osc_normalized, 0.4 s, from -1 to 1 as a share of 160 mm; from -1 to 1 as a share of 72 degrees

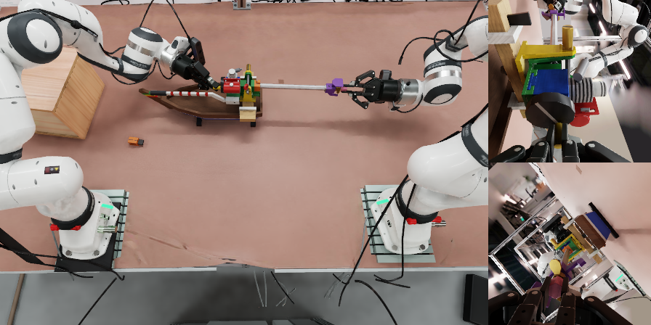R 392 -357 165, 11 99 -4, -69 5 -72, 17. L 407 97 171, -63 -78 4, 2 4 100, 12. Camera -225 8 1027, 37 -1 -93, -2 -100 0

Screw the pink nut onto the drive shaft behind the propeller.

[-0.001, 0.004, 0.000, -0.001, -0.002, 0.000, 0.99, 0.000, 0.000, 0.000, 0.000, 0.000, 0.000, 1.00]
